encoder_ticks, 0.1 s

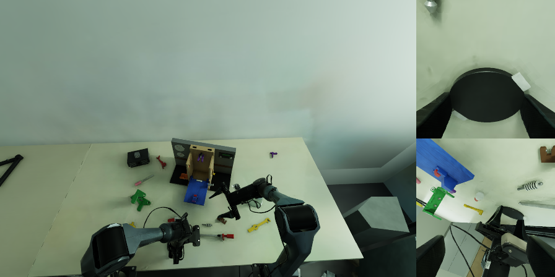R joints 5 104 -49 65 69 14, 255 -98 120, -12 83 -54, -82 -39 -42, 82. L joints -62 108 -50 6 51 21, 131 91 15, -1 25 -97, -100 -3 0, 71. Camera -54 -41 936, 66 -3 -75, -3 -100 1
2110,3236,1496,2791,2830,2209,82,1338,3277,1475,2116,2630,2286,71

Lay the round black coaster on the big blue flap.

2108,3237,1494,2789,2840,2207,84,1340,3238,1462,2112,2686,2293,30
